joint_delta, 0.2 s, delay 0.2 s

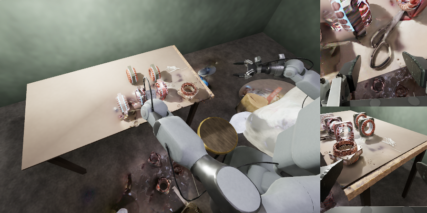R joints -101 63 72 133 40 -30 -26, 418 -324 171, 92 27 -28, 28 -96 0, 100. L joints -32 -56 76 -61 -73 39 32, 716 143 85, 36 -40 -84, -75 -66 -1, 60. Camera 431 508 825, 29 -46 -84, -85 -53 0

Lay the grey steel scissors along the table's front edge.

L543428528560416478410499
